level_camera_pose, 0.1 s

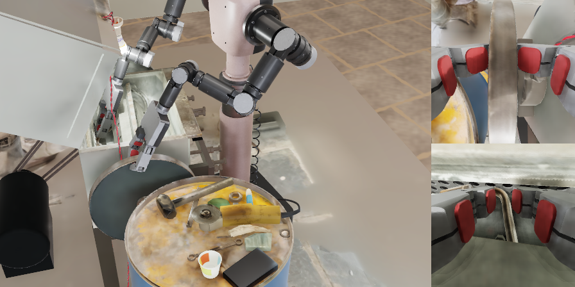R -538 1487 1999, -37 90 -24, -32 12 94, 32. L -313 1296 1539, -46 88 -12, -25 0 97, 12. Base. Head -10 60. Camera 1378, 0 61 79, 100 0 0
R365872750463590476468512594032 L422824635454588488475500597012 B500500500 E500500

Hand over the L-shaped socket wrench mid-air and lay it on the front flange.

R366872749463590476468513594032 L422824635454588488475500597011
